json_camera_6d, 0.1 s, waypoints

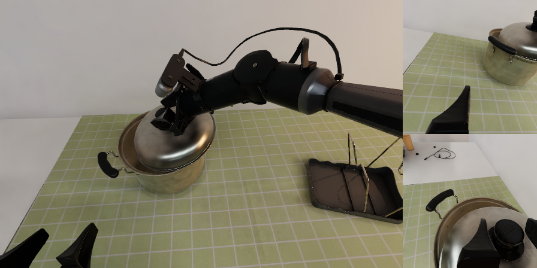R -88 -48 418, -80 18 57, 22 -80 56, 54. L -231 171 316, 5 -45 89, 98 -16 -14, 90. Camera 489, -4 -66 -75
{"right": {"position": [-0.088, -0.048, 0.418], "rotation": [-0.554, -0.577, -0.601, 0.216, -0.796, 0.565], "gripper": 0.054}, "left": {"position": [-0.231, 0.171, 0.316], "rotation": [-0.209, -0.879, -0.428, 0.976, -0.164, -0.141], "gripper": 0.090}}

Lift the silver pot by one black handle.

{"right": {"position": [-0.087, -0.045, 0.426], "rotation": [-0.563, -0.578, -0.591, 0.224, -0.795, 0.564], "gripper": 0.055}, "left": {"position": [-0.231, 0.171, 0.316], "rotation": [-0.205, -0.879, -0.431, 0.977, -0.160, -0.140], "gripper": 0.089}}
